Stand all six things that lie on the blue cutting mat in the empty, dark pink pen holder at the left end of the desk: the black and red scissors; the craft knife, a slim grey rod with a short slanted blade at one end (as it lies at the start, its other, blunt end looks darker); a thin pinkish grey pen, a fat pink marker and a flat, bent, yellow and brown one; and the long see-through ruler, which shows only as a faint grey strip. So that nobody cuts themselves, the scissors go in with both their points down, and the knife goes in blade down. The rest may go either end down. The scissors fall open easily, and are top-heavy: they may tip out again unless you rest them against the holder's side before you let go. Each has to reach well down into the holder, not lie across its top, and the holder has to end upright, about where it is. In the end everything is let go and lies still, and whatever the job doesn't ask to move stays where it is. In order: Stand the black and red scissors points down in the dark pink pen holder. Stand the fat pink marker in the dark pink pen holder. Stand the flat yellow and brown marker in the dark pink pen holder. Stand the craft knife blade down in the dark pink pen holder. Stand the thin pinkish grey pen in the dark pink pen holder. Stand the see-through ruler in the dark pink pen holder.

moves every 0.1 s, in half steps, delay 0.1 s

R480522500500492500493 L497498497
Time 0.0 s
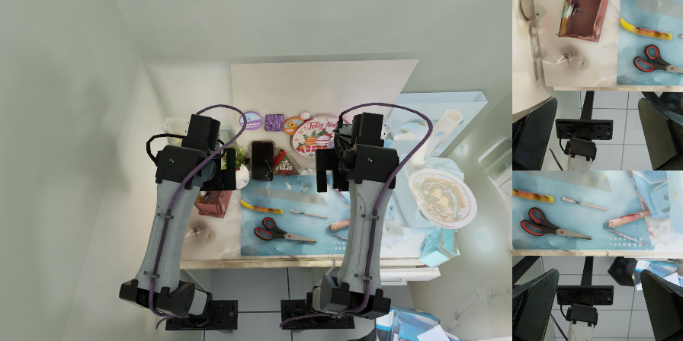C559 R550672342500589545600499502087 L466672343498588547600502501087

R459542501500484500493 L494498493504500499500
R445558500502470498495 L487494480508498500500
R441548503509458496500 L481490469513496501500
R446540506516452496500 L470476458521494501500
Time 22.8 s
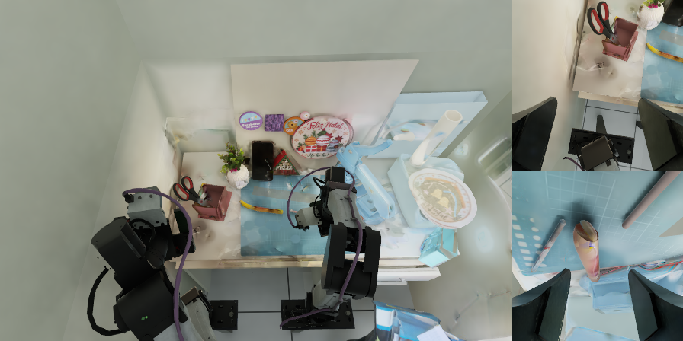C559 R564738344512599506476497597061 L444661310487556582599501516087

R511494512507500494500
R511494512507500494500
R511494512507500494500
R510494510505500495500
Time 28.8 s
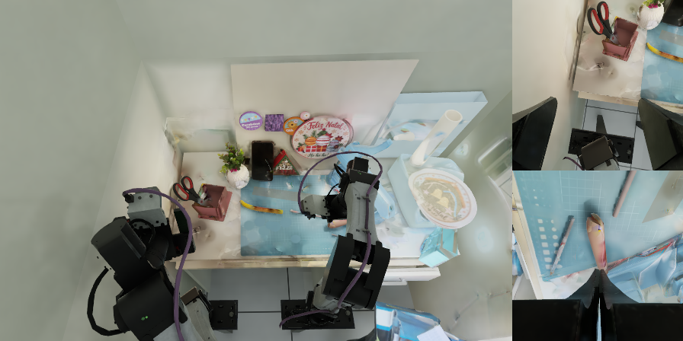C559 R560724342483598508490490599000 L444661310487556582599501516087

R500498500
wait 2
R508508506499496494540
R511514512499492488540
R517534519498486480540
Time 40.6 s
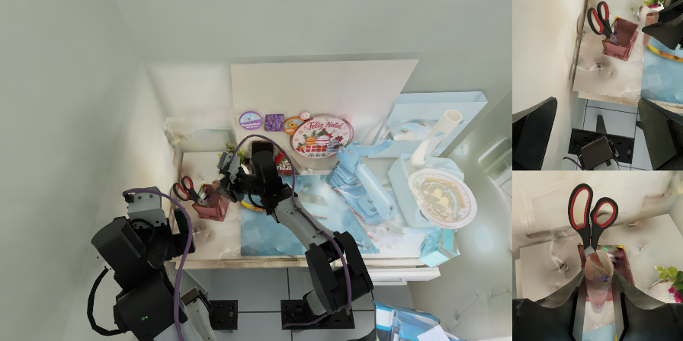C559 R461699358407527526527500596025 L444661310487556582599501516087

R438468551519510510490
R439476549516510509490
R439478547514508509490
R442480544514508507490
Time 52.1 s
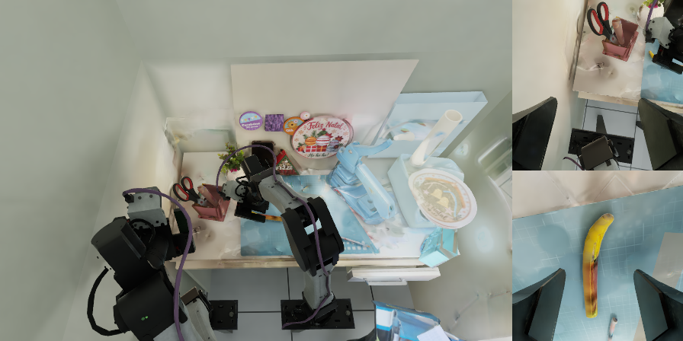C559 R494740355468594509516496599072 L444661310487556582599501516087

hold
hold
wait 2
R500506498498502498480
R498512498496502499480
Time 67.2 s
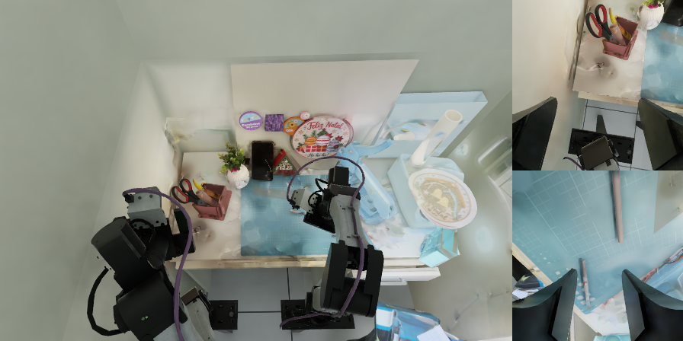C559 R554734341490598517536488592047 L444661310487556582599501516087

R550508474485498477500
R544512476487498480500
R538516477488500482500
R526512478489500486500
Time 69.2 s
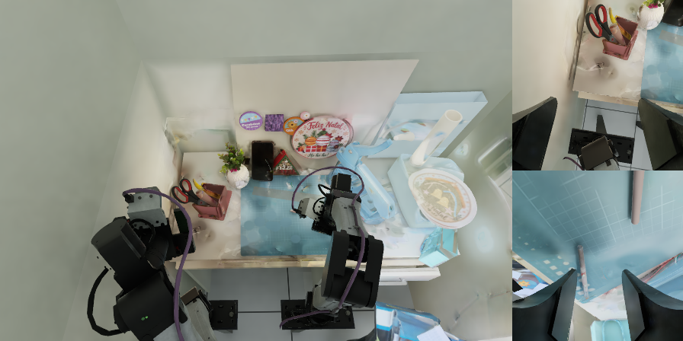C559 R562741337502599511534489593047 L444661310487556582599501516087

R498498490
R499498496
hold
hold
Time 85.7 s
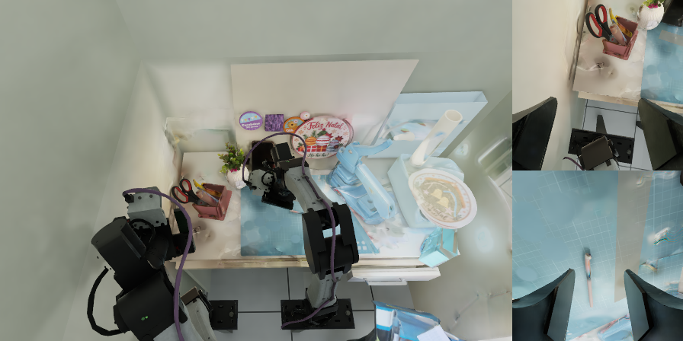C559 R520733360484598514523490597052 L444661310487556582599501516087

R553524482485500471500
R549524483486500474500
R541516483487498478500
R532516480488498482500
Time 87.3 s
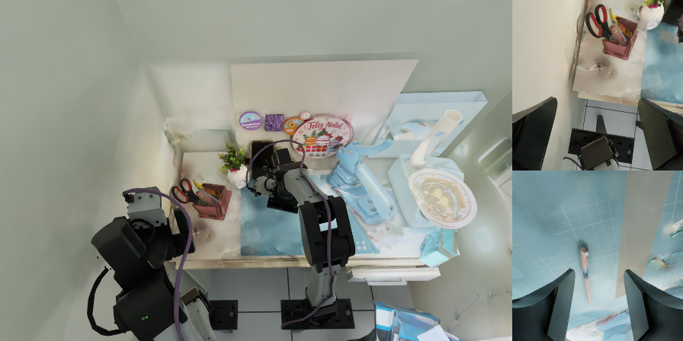C559 R527741359496599511522490597052 L444661310487556582599501516087

R510504481491498496500
R507502484493500497500
R504500489
R501500494
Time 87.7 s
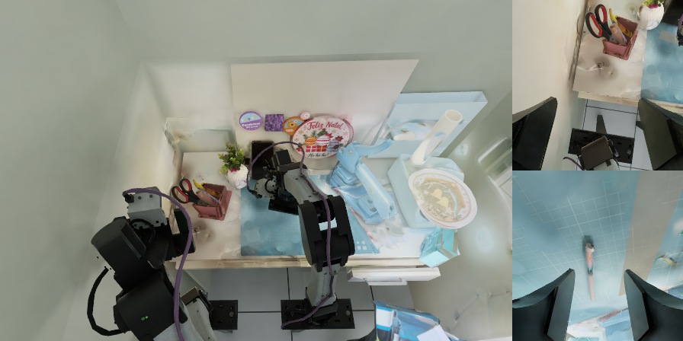C559 R528741357499600508521493597052 L444661310487556582599501516087

hold
hold
hold
hold
R502504500498500500480
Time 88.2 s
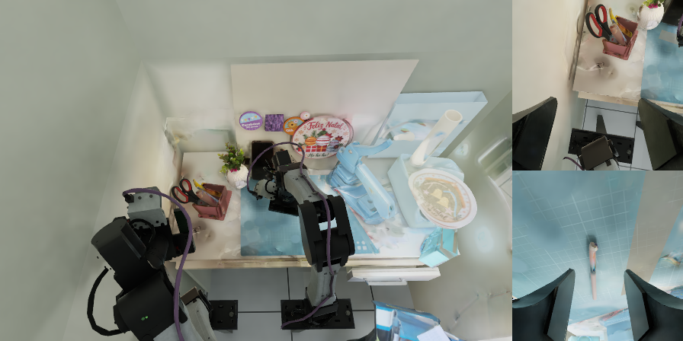C559 R528741357499600507521493597052 L444661310487556582599501516087

R504510499496500499480
R505514497496500499488
R503518495494500499500
R502516498
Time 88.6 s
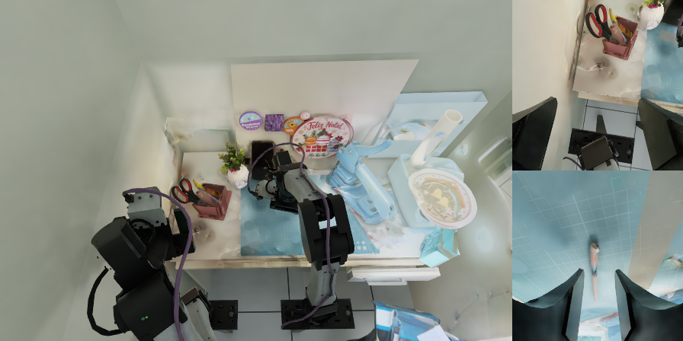C559 R529743356499600505522495597032 L444661310487556582599501516087

R501518496494500499500
R501518496494498499500
R499520496494498499500
R499516496494498499500
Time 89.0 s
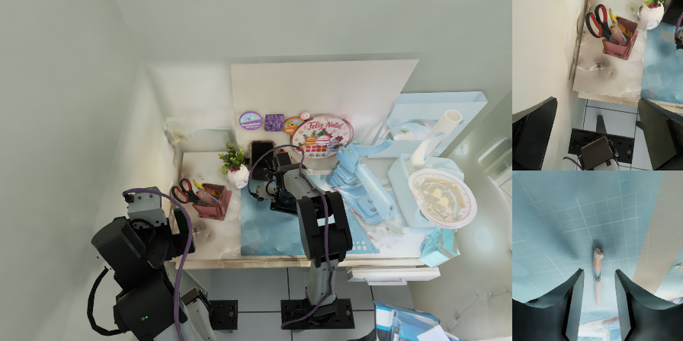C559 R529746355500600501522499598032 L444661310487556582599501516087

R499516496
R499518496494500499500
R499518496
R499520496494500499500
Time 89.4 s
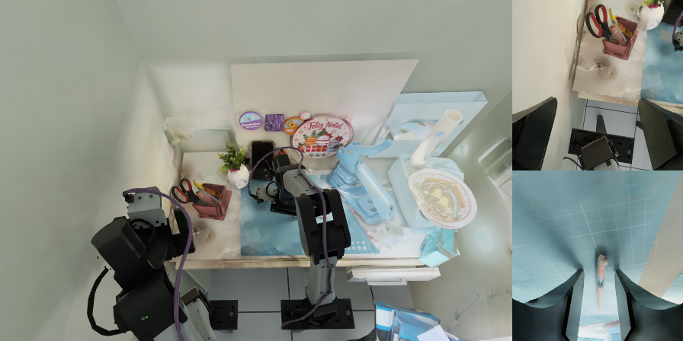C559 R529747354501600499522501598032 L444661310487556582599501516087

R500500500500500500500
hold
R500498500
R500498500
R498496498
R498496498
R498496500500500500467
R498496500500500500467
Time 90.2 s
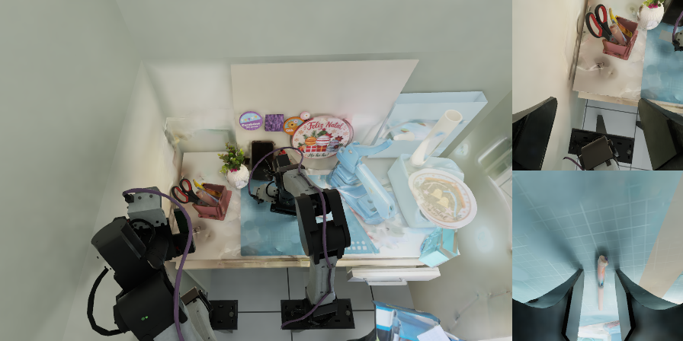C559 R529747354501600499522501598016 L444661310487556582599501516087

R498496500500500500484
R498496500500500500492
R498496500500500500492
R498496500500500500492
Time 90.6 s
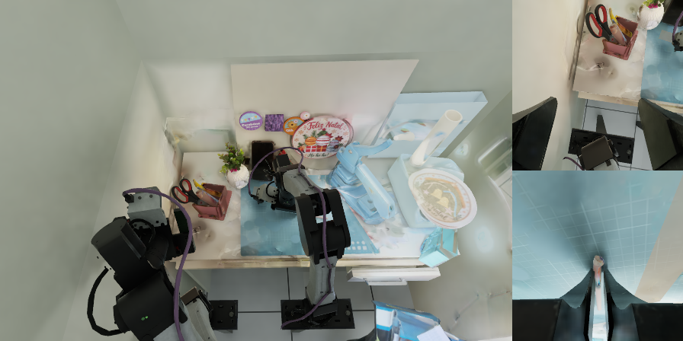C559 R529747354501600499522501598009 L444661310487556582599501516087

R498484500
R498472502
R497450505
R496430511
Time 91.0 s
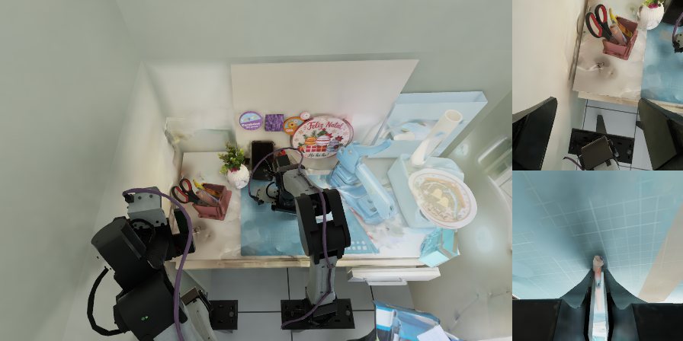C559 R530747352502600495522504597009 L444661310487556582599501516087

R495436515509500502492
R496448511509500502492
R496462509509500502492
R496470511509500502492
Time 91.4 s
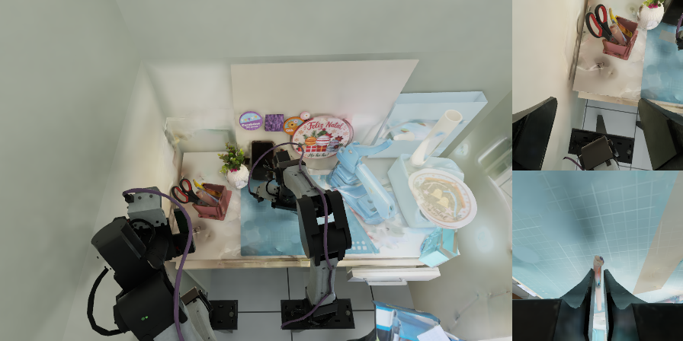C559 R530742352502600494522505597009 L444661310487556582599501516087

R495470515509500502492
R496470517511500502492
R495472515511500502492
R496482511507500503492
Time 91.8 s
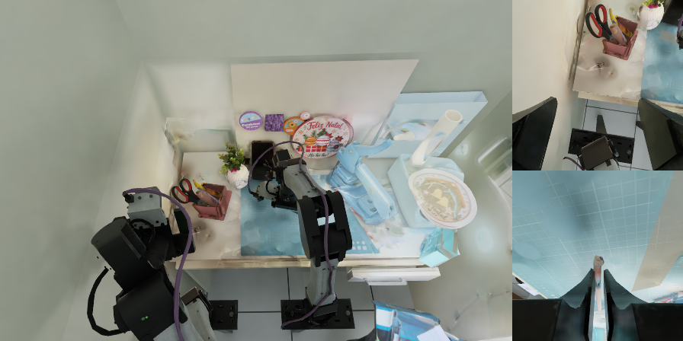C559 R529740354501600497522502598009 L444661310487556582599501516087

R497492505
hold
R500504500
R500504498
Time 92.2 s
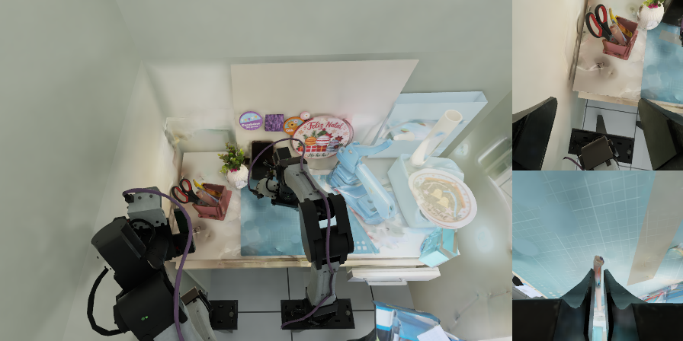C559 R529738355501600499522501598009 L444661310487556582599501516087

R498504500
R498504500
R498504500
R500504500
R500504498
R500504498
R500504500
R500504500
R500504500
R500504498
R500504500
R500504500
R500504500
R500486500503500514492
R498466498508500527492
R494434499512502542492
R484402500518500553492
R460374497521498559492
R440362497522496563492
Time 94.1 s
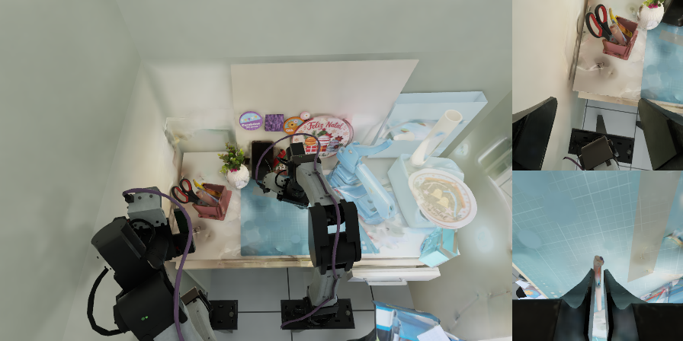C559 R531728355482598505526500597009 L444661310487556582599501516087

R414362493520494563492
R401364488518494564492
R386368487516496562492
R376368487516498562492
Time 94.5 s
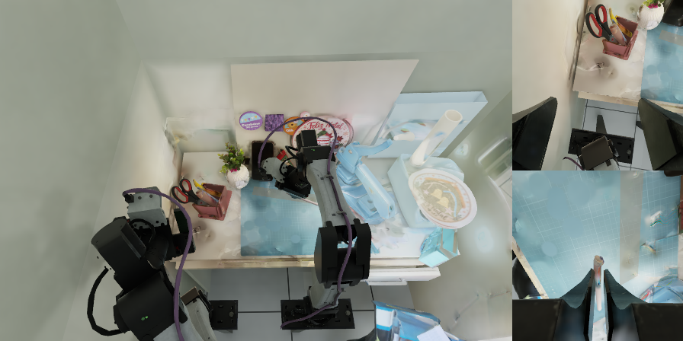C559 R521710356458590514525497597009 L444661310487556582599501516087

R362372490516500562492
R355376492516500564492
R363394500518500562492
R374408514519502559492
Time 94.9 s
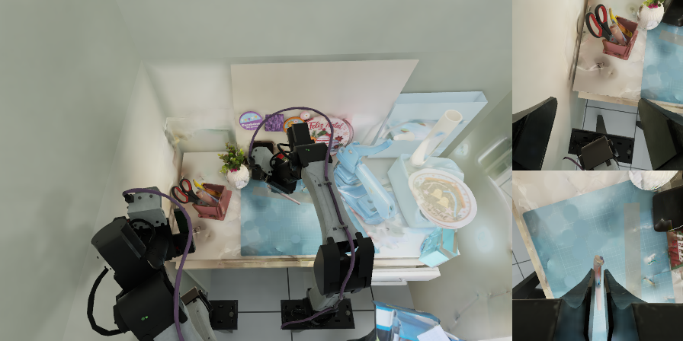C559 R503697354438577516526501597009 L444661310487556582599501516087

R386418522523502554492
R388436523523502554492
R386450522523500554492
R392452522524500552492
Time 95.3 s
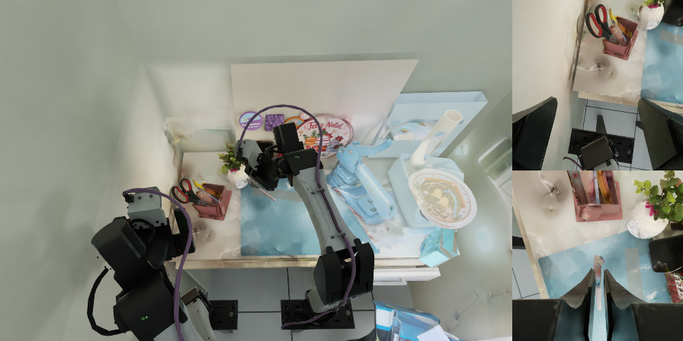C559 R488693356425563521529502596009 L444661310487556582599501516087

R392446529528498553492
R391438535531498557492
R397434534533498554492
R395432534533498556492
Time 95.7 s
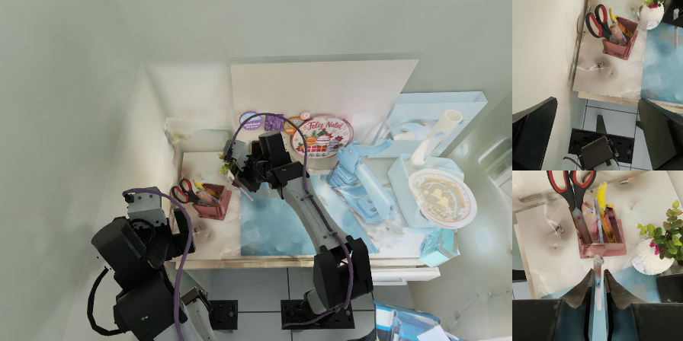C559 R474694359416548525531503595009 L444661310487556582599501516087

R393432536533498554492
R403440532529496549492
R407452535523496538492
R411458534518498527492
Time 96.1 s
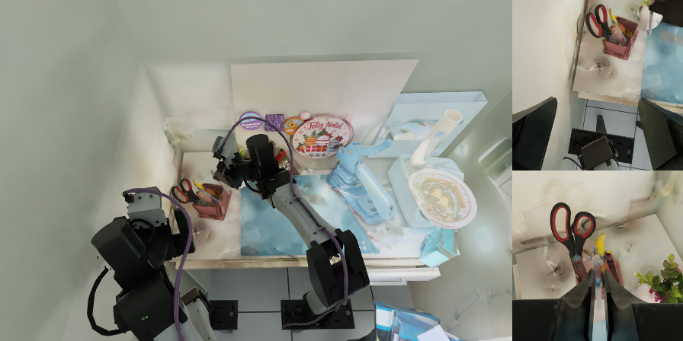C559 R461691364409530528530501595009 L444661310487556582599501516087

R423458532517498519492
R432448534520500516492
R456440531522502516492
R469446525522504516492
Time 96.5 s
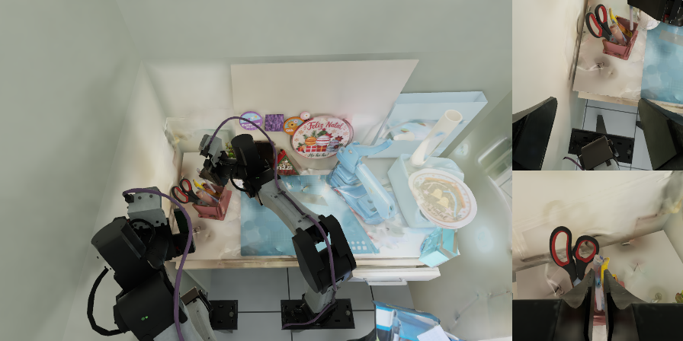C559 R451692366407528526528503596009 L444661310487556582599501516087

R479454517518502514492
R481458515517502513492
R482474512517500513492
R484488512517500513492
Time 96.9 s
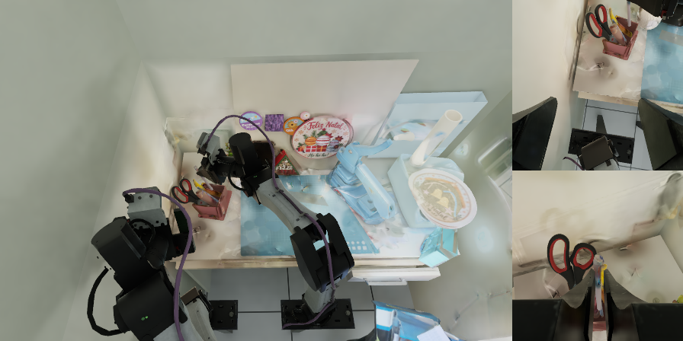C559 R451691367408527527529502596009 L444661310487556582599501516087

R488514511517500513492
R495542505515500511492
R503562503512500510492
R509562504514502509492
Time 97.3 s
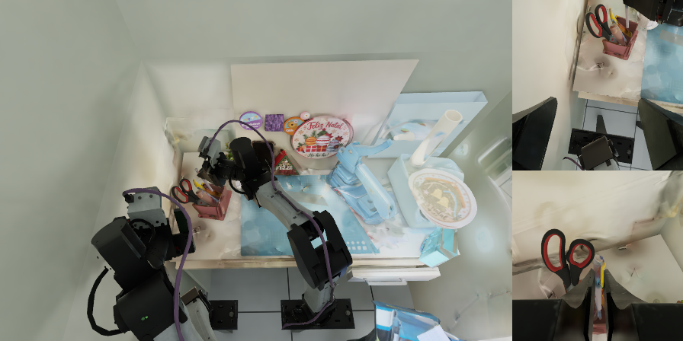C559 R451700367408527527529503596009 L444661310487556582599501516087

R508548508517502513492
R506534509520500514492
R504518516522500514492
R505508513520500514492
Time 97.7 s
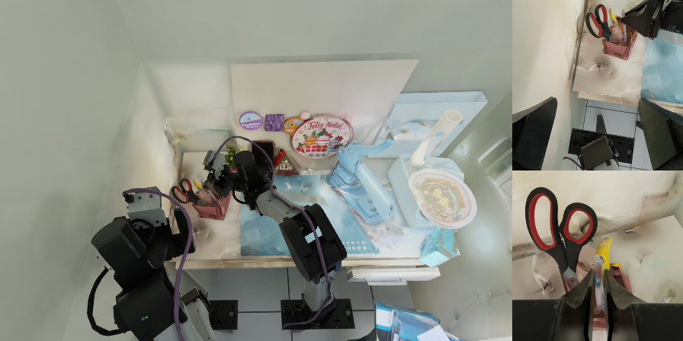C559 R453713366408528528530503595009 L444661310487556582599501516087

R502502510520498514492
R502500508519498512492
R501500506517498511492
R503498503517498511492
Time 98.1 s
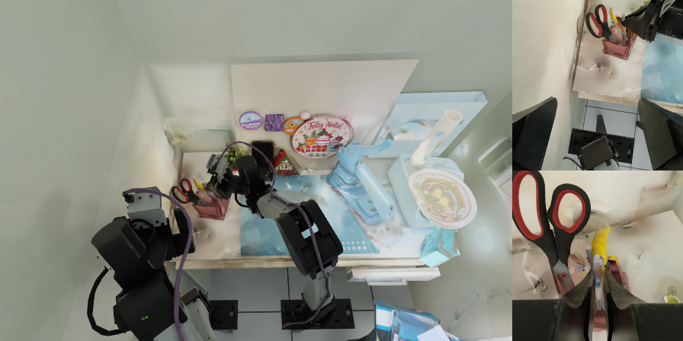C559 R453716367408526529530502595009 L444661310487556582599501516087

R503494503515498511492
R503496503515498511492
R503496503514496509492
R502498502514496509492
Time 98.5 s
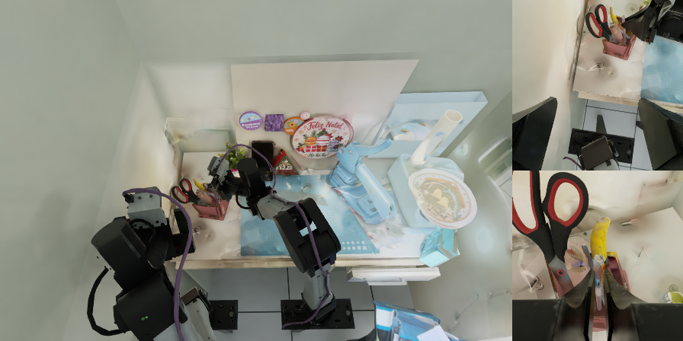C559 R454719367408526529531501595009 L444661310487556582599501516087

R502492500514496509492
R502492500512496510492
R502492498512496508492
R502492498510496508492
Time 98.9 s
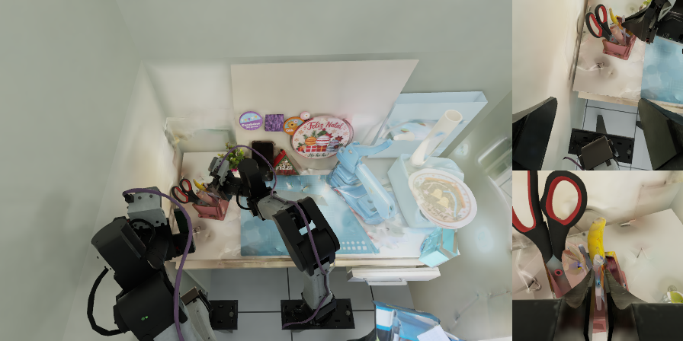C559 R453719367408524529530500595009 L444661310487556582599501516087

R502492498510498508492
R502492498510498508492
R502492500510498506492
R500494500507498505492
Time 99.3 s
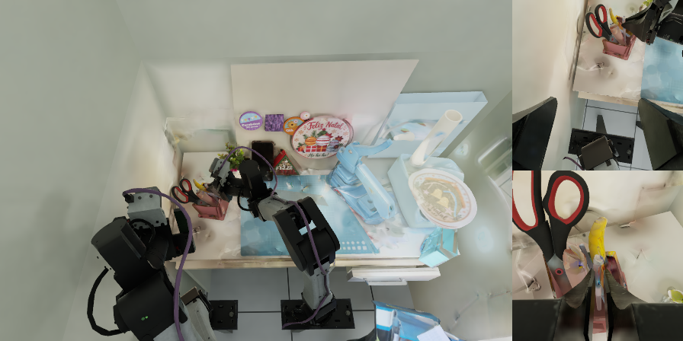C559 R454719367407522529530498595009 L444661310487556582599501516087

R498494502505498503492
R498494502
R498494502
R498494502
